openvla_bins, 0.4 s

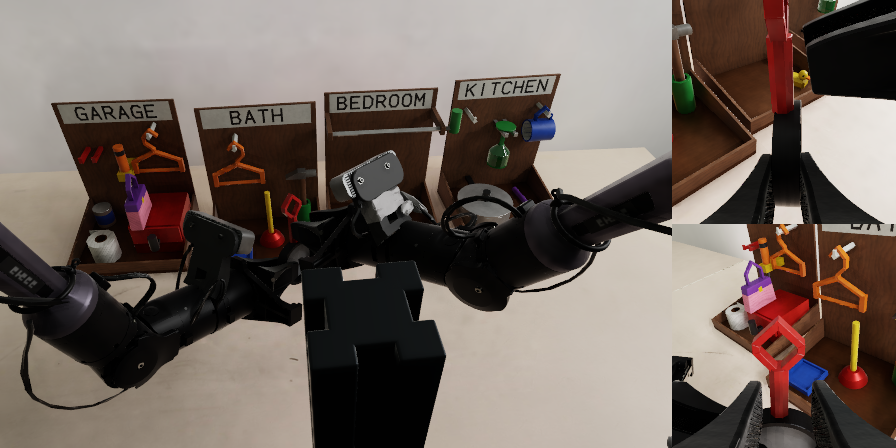R -31 2 606, -76 -15 63, 63 -39 67, 26. L -66 57 629, 60 -26 76, 80 27 -54, 12. Camera 579, 0 -76 -65

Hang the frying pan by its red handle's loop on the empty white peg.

122 133 133 125 128 127 65 128 128 128 128 128 128 0
